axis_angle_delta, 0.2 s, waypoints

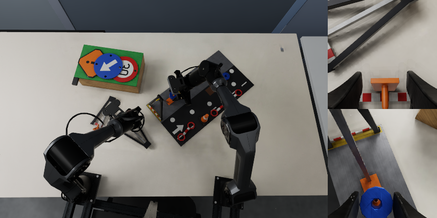R 401 -57 51, -17 50 -85, 95 31 0, 39. L 281 162 32, 28 30 -91, 73 -68 0, 54. Camera 43 -14 970, 30 0 -95, 4 -100 1

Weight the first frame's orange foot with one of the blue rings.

right position: 0.2 0.0 -1.9; rotation: 0.48 -0.73 -0.48 0.8; gripper: 0.0
left position: 0.1 -0.1 0.0; rotation: 0.37 0.78 -0.50 0.4; gripper: 5.4
